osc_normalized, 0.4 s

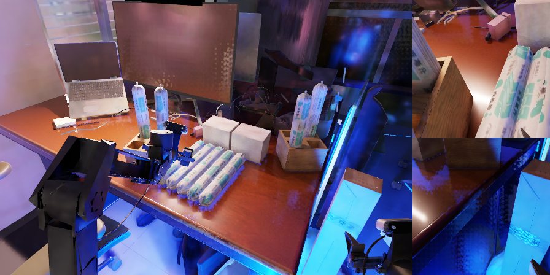R 240 -295 85, 97 4 -25, 4 -100 -1, 88. L 551 209 127, 94 -5 -35, -14 -96 -24, 71. Camera -127 79 588, 85 2 -53, 2 -100 -1

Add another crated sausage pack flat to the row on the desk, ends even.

[0.000, 0.000, 0.000, 0.000, 0.000, 0.000, -1.00, 0.221, 0.412, 0.083, -0.282, -0.317, 0.084, -0.63]
